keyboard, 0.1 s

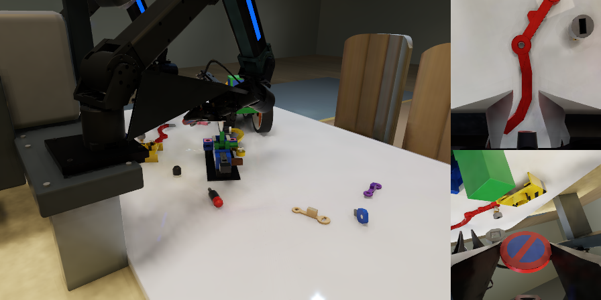R -86 250 845, -83 46 32, -49 -30 -82, 51. L -234 340 1119, 8 96 -26, -96 0 -27, 31. Camera 383, 0 37 93, 100 0 0

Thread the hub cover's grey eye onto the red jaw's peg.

R> x11 L> f4 x1
